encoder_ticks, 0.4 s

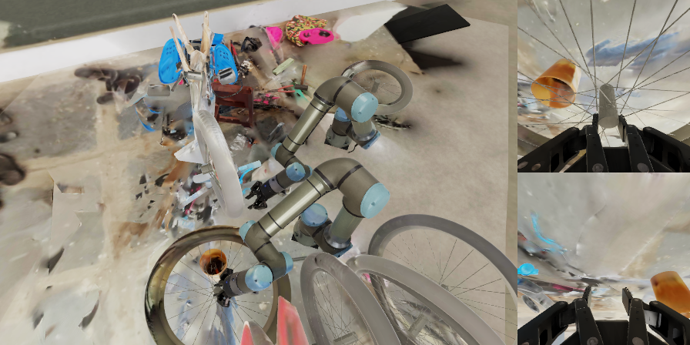R joints 150 -63 111 -180 -109 23, 305 320 125, 59 38 -72, -52 85 2, 50. L joints 146 -95 117 -138 -111 35, 258 761 244, 52 15 -84, -29 96 0, 33. Camera 9 975 1590, 18 -48 -86, -94 -35 0
3759,1332,3312,5,803,2309,50,3711,963,3381,475,788,2451,33

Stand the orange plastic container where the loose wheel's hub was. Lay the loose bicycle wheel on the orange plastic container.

3677,1252,3584,-254,879,2195,58,3550,858,3496,421,856,2319,0
